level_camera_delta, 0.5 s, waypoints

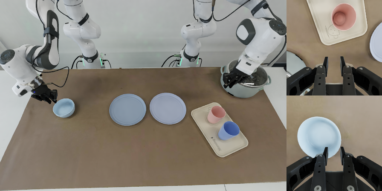R -514 792 503, 9 100 1, -99 9 -8, 30. L 459 673 533, -9 100 -1, -99 -9 -10, 27. Camera 892, 1 82 57, 100 -1 0

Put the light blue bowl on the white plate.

R487509487499498504500 L500500500500500500501
